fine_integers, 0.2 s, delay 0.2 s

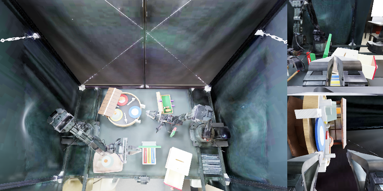R 137 -21 135, 25 97 -1, 6 0 100, 41. L -146 28 259, 2 -100 -9, -100 -2 -1, 0. Camera -221 -1 1245, 42 1 -91, 1 -100 0
13701,-2071,13540,3306,21189,21072,4149,-14605,2791,25890,12876,-12742,11860,0

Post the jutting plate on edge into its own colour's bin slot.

13552,-2472,10119,2568,20963,20935,4166,-14629,2780,25890,12879,-12746,11851,0
